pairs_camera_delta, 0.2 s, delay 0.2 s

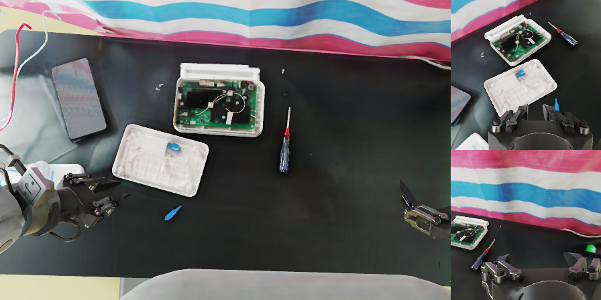R 326 43 898, -20 -61 76, 97 -24 6, 89. L -183 70 973, 48 -10 87, 66 69 -29, 28. Camera 1088, 0 -23 -97

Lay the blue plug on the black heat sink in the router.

L: position x=+44 y=+38 z=+45 rotation rx=-6.4 ry=-6.7 rz=+5.1 grip=-1
